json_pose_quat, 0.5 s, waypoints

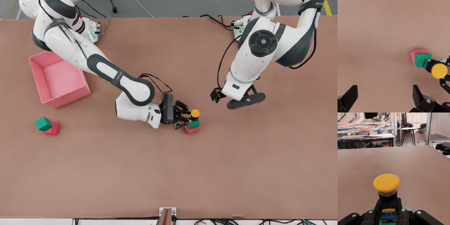R 561 130 168, 0 93 -36, 100 0 0, 29. L 524 256 297, 0 0 -100, 26 -97 0, 89. Camera 855 32 1062, -33 -2 -94, 0 100 -2
{"right": {"position": [0.561, 0.130, 0.168], "rotation": [0.400, -0.582, -0.582, -0.403], "gripper": 0.029}, "left": {"position": [0.524, 0.256, 0.297], "rotation": [0.002, 0.992, 0.129, 0.000], "gripper": 0.089}}

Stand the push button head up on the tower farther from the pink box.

{"right": {"position": [0.567, 0.131, 0.151], "rotation": [0.399, -0.588, -0.578, -0.402], "gripper": 0.000}, "left": {"position": [0.525, 0.256, 0.299], "rotation": [0.002, 0.992, 0.129, 0.001]}}
